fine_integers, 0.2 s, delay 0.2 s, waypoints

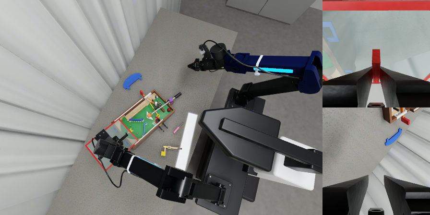R 327 -284 218, 77 1 -64, 51 59 62, 28. L 561 245 123, 50 -11 -86, 40 91 11, 10. Camera 303 190 962, 11 -26 -96, -92 -39 0
32710,-28371,21751,10413,20665,4955,2757,56055,24529,12265,5691,25445,-52,991

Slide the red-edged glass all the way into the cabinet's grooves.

32711,-28270,21641,10432,20665,4948,2766,56047,24543,12366,5815,25455,0,1660
